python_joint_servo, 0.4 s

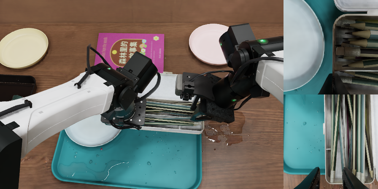R joints 12 96 74 -63 -27 -72, 297 -109 158, -1 47 -88, 100 -7 -4, 27. L joints -35 103 70 -47 -8 -31, 313 61 92, 23 1 -97, -6 -100 -2, 2. Camera 1 -14 729, 52 5 -85, 4 -100 -4
right.servo_j([0.202, 1.668, 1.291, -1.096, -0.474, -1.260])
right.gripper.move(0.027)
left.servo_j([-0.614, 1.794, 1.228, -0.813, -0.146, -0.535])
left.gripper.move(0.002)

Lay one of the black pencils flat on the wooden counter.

right.servo_j([0.225, 1.683, 1.298, -1.069, -0.469, -1.231])
right.gripper.move(0.026)
left.gripper.move(0.000)
